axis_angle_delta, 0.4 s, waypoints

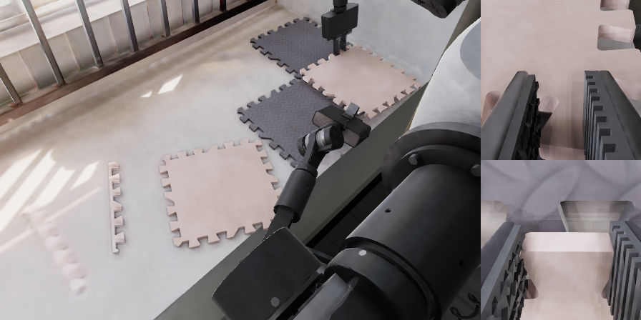R 605 -552 41, -25 2 -97, -8 -100 0, 25. L 358 -317 45, 6 -96 -28, -100 -7 0, 14. Camera -9 509 832, 47 -44 -77, -68 -73 0

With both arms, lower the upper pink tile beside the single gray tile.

right position: 0.0 -0.6 -0.4; rotation: -0.02 -0.82 0.58 0.3; gripper: 0.0
left position: -0.1 -0.8 -0.3; rotation: 0.42 -0.87 -0.26 0.2; gripper: 0.3
